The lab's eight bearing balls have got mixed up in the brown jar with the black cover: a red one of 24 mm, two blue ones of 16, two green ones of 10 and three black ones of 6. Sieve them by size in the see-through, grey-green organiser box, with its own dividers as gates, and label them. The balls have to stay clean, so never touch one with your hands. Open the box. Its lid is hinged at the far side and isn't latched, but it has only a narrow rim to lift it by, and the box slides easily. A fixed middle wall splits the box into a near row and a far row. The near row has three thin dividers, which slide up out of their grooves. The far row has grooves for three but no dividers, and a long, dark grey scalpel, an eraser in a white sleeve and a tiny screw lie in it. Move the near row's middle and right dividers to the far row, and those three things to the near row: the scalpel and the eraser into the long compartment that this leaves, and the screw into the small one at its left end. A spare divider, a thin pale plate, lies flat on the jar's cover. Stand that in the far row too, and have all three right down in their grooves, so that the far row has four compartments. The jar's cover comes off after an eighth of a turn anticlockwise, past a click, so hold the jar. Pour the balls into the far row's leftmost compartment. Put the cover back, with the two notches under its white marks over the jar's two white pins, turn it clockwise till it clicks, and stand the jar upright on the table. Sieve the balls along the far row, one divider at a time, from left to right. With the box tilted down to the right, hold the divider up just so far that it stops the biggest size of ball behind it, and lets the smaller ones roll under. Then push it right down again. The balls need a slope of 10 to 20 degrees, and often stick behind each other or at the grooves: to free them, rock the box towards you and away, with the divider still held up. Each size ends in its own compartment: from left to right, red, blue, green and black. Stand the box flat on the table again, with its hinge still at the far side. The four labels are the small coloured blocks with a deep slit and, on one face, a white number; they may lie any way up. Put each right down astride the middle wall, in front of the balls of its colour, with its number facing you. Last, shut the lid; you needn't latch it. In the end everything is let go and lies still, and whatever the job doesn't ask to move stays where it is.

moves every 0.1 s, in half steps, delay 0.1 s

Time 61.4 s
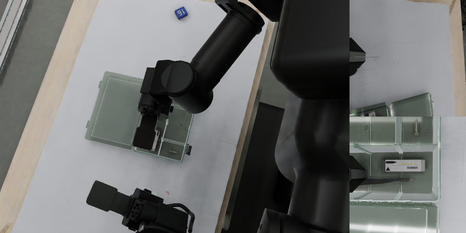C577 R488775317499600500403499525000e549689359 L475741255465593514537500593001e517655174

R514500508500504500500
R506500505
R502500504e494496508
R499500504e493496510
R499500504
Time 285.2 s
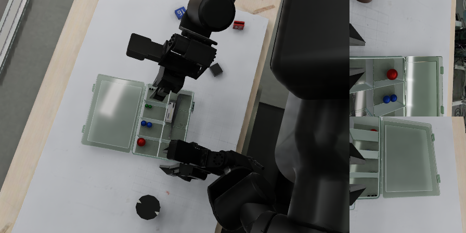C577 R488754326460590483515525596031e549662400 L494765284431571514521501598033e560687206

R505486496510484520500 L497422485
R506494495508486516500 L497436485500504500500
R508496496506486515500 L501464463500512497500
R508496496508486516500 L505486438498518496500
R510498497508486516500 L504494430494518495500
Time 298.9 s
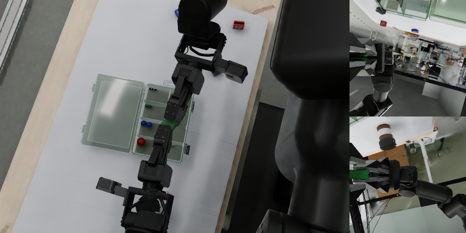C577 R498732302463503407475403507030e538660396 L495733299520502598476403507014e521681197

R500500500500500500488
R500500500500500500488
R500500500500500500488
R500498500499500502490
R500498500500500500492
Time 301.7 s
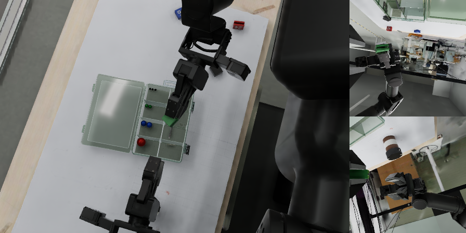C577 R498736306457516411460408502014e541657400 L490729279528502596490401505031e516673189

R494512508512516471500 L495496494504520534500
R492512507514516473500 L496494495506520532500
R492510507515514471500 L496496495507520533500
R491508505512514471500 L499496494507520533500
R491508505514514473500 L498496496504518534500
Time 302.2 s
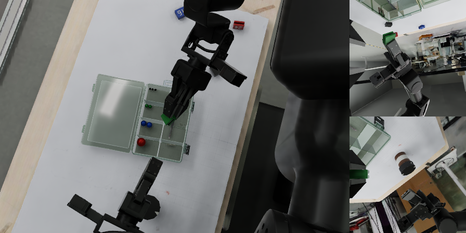C577 R497741308454541421435424498014e544654404 L490727278544507589521402497031e512671189

R494510505514514473500 L498496496504518534500
R492508504512516471500e506496505 L500496497507520533500
R491510505514516473500e503498502 L500498497507520533500
R492510504514514473500 L500498497507520533500
R495512504512514471500 L498496496506520532500
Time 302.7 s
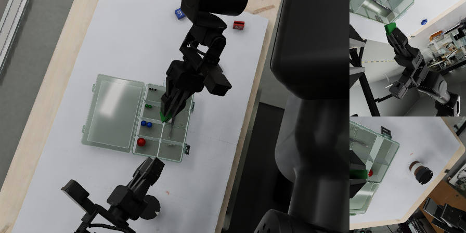C577 R495745310458564435417445500014e544652405 L490726278556517581548414484031e510669188

R492508501512514471500 L497496498506520532500
R492510501514514473500 L497496498507520533500
R489510501514514473500 L500498497507518533500
R490514503514514473500 L500498497506518535500
R489516501512512474500 L500498497506520535500
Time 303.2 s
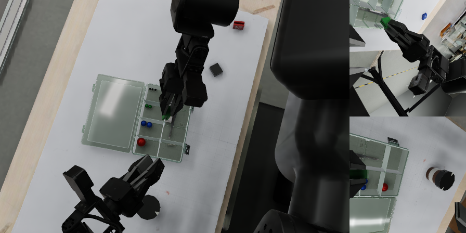C577 R495751313471582450405471507014e539652402 L490725278563530572567433469031e508667187

R489518504512512474500 L498496499507518530500
R488518506511512479500 L498498499505516524500
R490514503509508485500 L498500496503512520500
R494508501505504491500 L498500496501506511500
R497506500503504492500 L498502496501506511500
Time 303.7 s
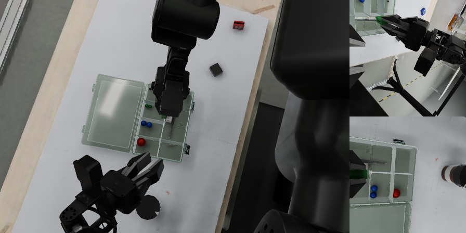C577 R494755314485591461402489514014e532654396 L490724279564541565575451456031e507665186

R499512504506506489500 L498502499502508514500
R498512503505508486500 L498500499502508517500
R495512504507508485500 L498500496502508517500
R494508501505504491500 L498502496501506511500
R496502499 L498502496
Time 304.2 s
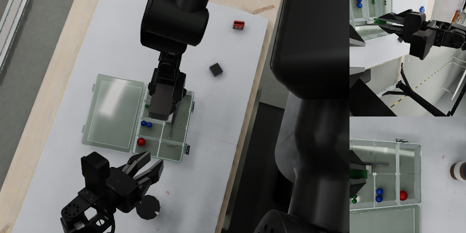C577 R493758315493594466402500520014e529655392 L490723279563547562577462449031e507664185

L498504496
L498504496
L498504496
L498504496
L498504496
L498504496
L497504498
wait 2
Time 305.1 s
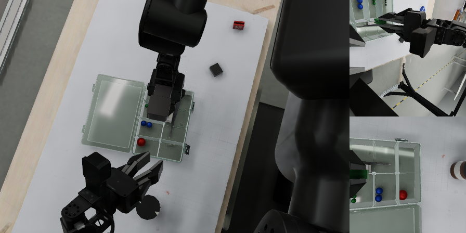C577 R493758315493594466402500520014e529655392 L489724278563548561578463449031e507664185

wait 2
R502506501
R503512502502498501500
R506512499
R504510495
R501508496
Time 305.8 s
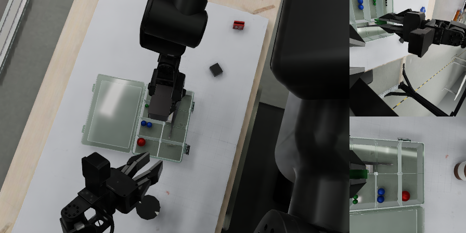C577 R493760316493594467402500519014e529656392 L489724278563548561578463449031e507664185

R501510496
R501510496
R502510497
R501504498
R501502496
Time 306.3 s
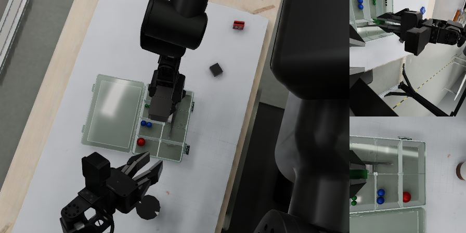C577 R494762316493594467402499519014e529657391 L489724278563548561578463449031e507664185

R501500496
R501500496
R501500496
R501500496
R501500496
R501500496
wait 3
R500508500
R500514500
R500514503
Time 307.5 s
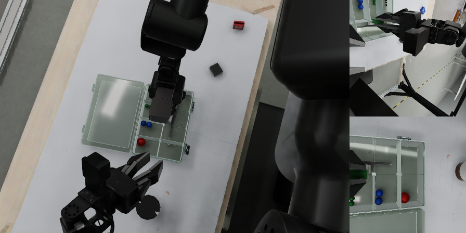C577 R493763315493594467402499519014e529658390 L489724278563548561578463449031e507664185

R502512501
R502514501
R502512501
R500510503
R500510503
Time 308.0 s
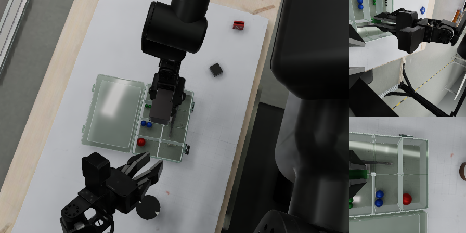C577 R493766315493594467402499519014e529659389 L489724278563548561578463449031e507664185

R500508503
R502504501
R502504504
R502504504
R502504504
R502504504
R502504504
R502504504
R502504504
R502504504
R502504504
R502504504
R502504504
R514480518
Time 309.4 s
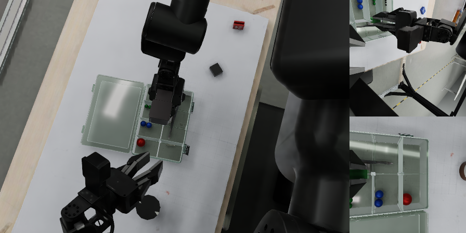C577 R493767315493594466402499519014e529659390 L489724278563548561578463449031e507664185

R523456533
R522442540
R510462526
R518476532503502502500 L502500494491500498500
R536476545504502505500 L503502487482500497500
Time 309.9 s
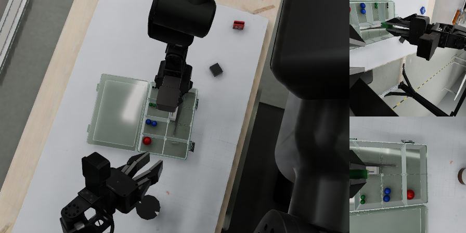C577 R498758321493594467402499519014e533653397 L489724278563548561577462449031e506664185

R547474554505504506500 L502502484481500498500
R530484536 L501502488488500499500
R521492539506506515500 L512510491480500497500
R517496556514512528500 L521520489466500494500
R532506557516514528500 L526518492466500494500
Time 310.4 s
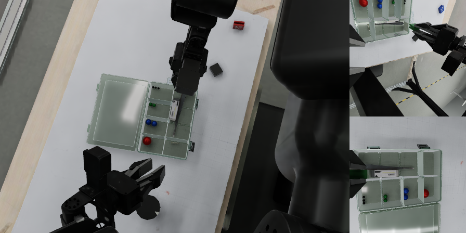C577 R505753332480594473404486523014e543649405 L491726275565557551576451458031e504662186

R525508547515512529500 L528520496466500494500
R522510547515512529500 L526520495465500493500
R522510550516514528500 L528520496465500493500
R523510548516514528500e554526501 L528520494465500493500
R522510547516514528500e554526499 L529520495465500493500
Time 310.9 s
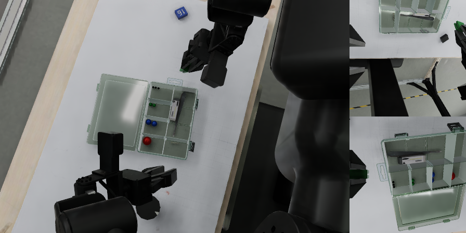C577 R508754345450586491416454530014e556652409 L498732272568566531573435479031e499664192

R523512548516516528500 L528520494466500494500
R519512550515514529500 L528520494466500494500
R516510532509508515500 L529522492464500495500
R510508513 L530524490462500494500
R498500506 L530524488468500493500
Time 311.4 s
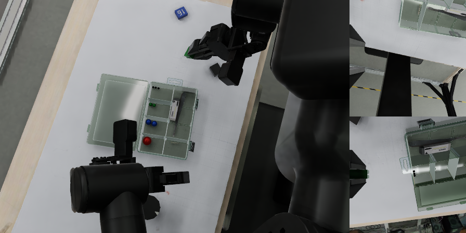C577 R512756355432574505431435531014e565658408 L505738270572569509569428503031e493668203

R499500504 L525520487472500494500
R499500504 L521518489475500496500
R499500504 L516514492481500498500
R499500504 L503510490484500501500
R499500504 L503508490488500499500
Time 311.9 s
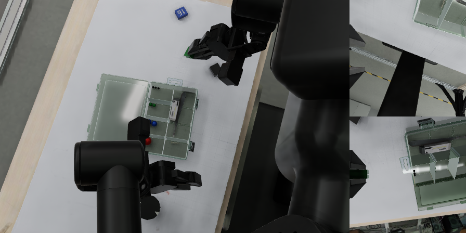C577 R512756355432573505431434531014e565658408 L512743267575566494566427519031e487667213

R499500504 L507508490488500499500
L509508492488500499500
L505508494488500499500
L505508494491500498500
L501504496
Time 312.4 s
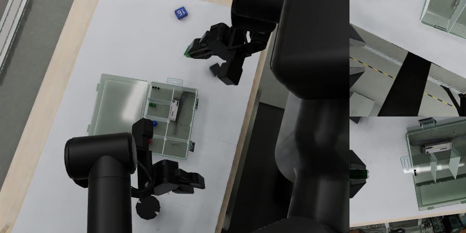C577 R512756355432573506431434531014e565658408 L514745266576564488564428526031e483665218

hold
hold
hold
R522480497
R545462497
R560458491
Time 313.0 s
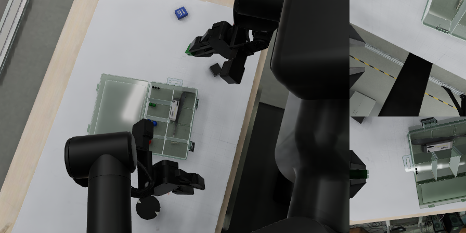C577 R514753356432573507432434531014e567657409 L514745265576563487564428526031e483664220

R565466494500500500500 L501496496490498503500e481480515
R569472495503502500500 L500492493484496505500e470468530
R574476496504502498500 L487492490482496507500
R565476504514508505500 L501500483474496508500
R559476515523516510500 L516506479468496508500
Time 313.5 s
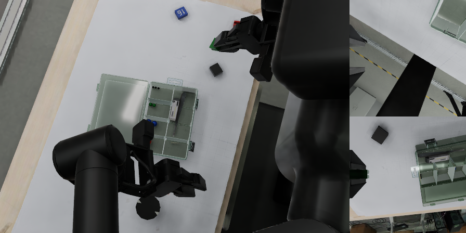C577 R530745357430571512434430529014e576654410 L515743264575563482565433537031e479660225

R544480511523516510500 L518508476465494509500
R533486516524516511500 L520510475464494508500
R528488519526518512500e566546457 L521512473464494508500e481470551
R527490518525518510500e607544443 L519510472464494510500e479462554
R534490518525520510500 L512510461463498512500
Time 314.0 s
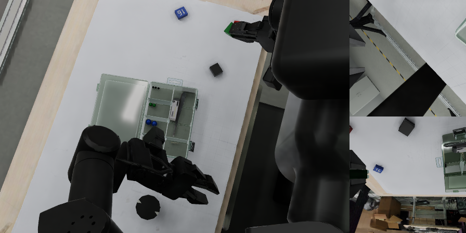C577 R538739363426555539448417519014e587664402 L522744260573560468565452559031e476657236

R541490522524522508500 L517508465464498508500
R539490522525520510500 L520508470464496508500
R534488521525520510500 L520510470464496510500
R534490521525520510500 L520510467464496510500
R533488523527520511500 L522506469465496509500
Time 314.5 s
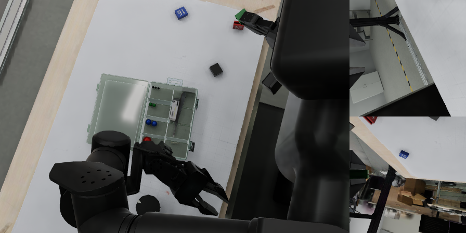C577 R544734369429533562460408504014e609670386 L528746254572552454564478574031e475653248

R523496513515514504500 L524506465472496506500
R512504501 L514504475488500503500e509484557
L495502481495506504500
Re509498492 L498502493
Re509498492
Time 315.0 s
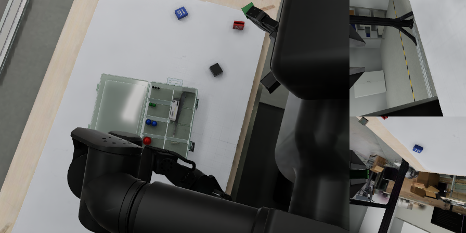C577 R548733372433525570464407499014e617671377 L532747249571547447563492577031e477651258

Re508498493
Re508498493
R526496482
R552494469
R560498465
R562506485500500500500 L501494498500498497500
R540508498 L501494498
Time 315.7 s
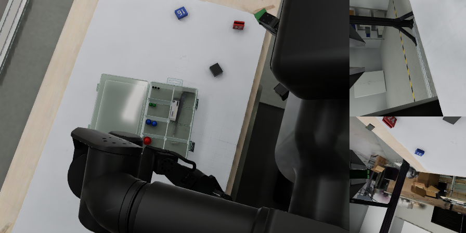C577 R556732367433524570464407498014e622669373 L532747249571547447563492577031e477651258

R517506501
Re508496493
Re506496495
R504502498
hold
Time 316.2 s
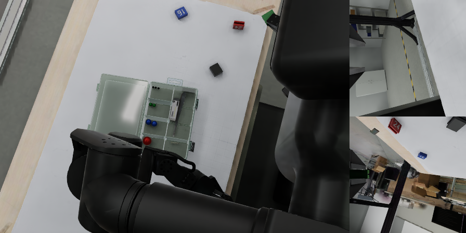C577 R560733366433524570464407498014e626667371 L532746249571546448562492578031e476651258

hold
R523498483
R548496464
R557500455
R561512464 L501498496499496502500
R540512480 L501498496
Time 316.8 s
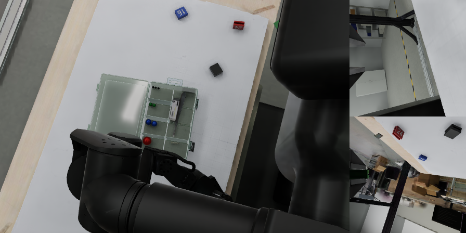C577 R568733360433524570465406498014e630664366 L532746249572546449562492578031e476651258

R516506495e516490479 L498498493
Re509494485
R506502499
hold
hold
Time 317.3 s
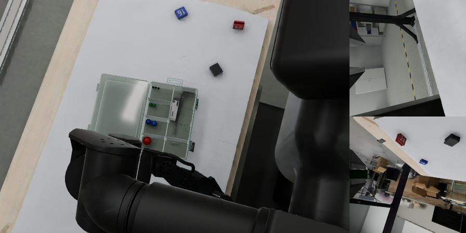C577 R572734359433524570464407498014e632663364 L532746248572547449561492579031e475649257

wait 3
R473508489495488491500 L487496507513508503500
R447516480488476483500 L473492515529516505500
R431514478485470483500 L469488524535516504500e474470439
R430514476486470482500e449524557 L470486525535516504500e478480427
R430514476486470482500e466512537 L475488526535514504500
R438518470483470479500 L474486528536516505500
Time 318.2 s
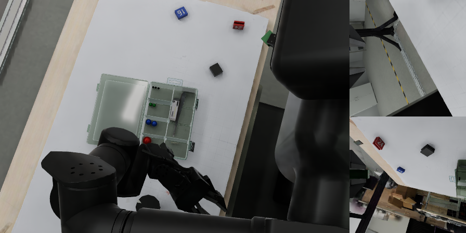C577 R559738355426542552450413499014e623667375 L525744251562562452573477565031e471644247

R433518469483468477500 L472486524536516505500
R429516471483470477500 L472486524535516504500e494488440
R429514471481474478500 L472486524534516506500e496492439
R425510473480478480500 L475488523535516504500
R451502482489486489500e480494523 L486490515520510500500
